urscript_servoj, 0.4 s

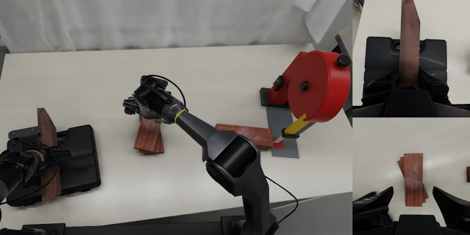R joints 43 122 -101 -11 66 61, 367 -14 129, 23 -3 -97, -25 -97 -3, 99. L joints -8 72 -26 15 28 -32, 237 294 101, 39 8 -92, 21 -98 1, 40. Camera -9 -7 869, 44 -11 -89, -5 -99 10
servoj([0.7528, 2.1237, -1.7607, -0.1845, 1.1467, 1.0634]) # right
rq_move(2) # right
servoj([-0.1326, 1.2574, -0.4542, 0.2542, 0.4862, -0.5499]) # left
rq_move(153) # left

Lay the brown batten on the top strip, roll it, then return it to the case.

servoj([0.7531, 2.1264, -1.7648, -0.1845, 1.1500, 1.0634]) # right
rq_move(0) # right
servoj([-0.1367, 1.2783, -0.4375, 0.2667, 0.5003, -0.5675]) # left
rq_move(204) # left
